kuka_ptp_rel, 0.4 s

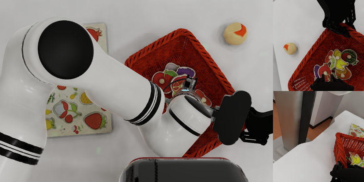R joints 15 76 -125 -72 -65 -73 40, 174 -174 80, -20 72 -67, 81 51 31, 14. L joints -104 -107 -9 -89 -61 54 159, 271 -62 81, 35 -10 -93, -87 32 -37, 21. Camera 139 39 851, 17 2 -99, 1 -100 -2

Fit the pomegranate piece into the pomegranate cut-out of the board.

R: GRIP(10.2)
L: PTP_REL {A1 0.57, A2 -1.22, A3 0.89, A4 2.26, A5 0.22, A6 -1.19, A7 0.78}
L: GRIP(19.6)
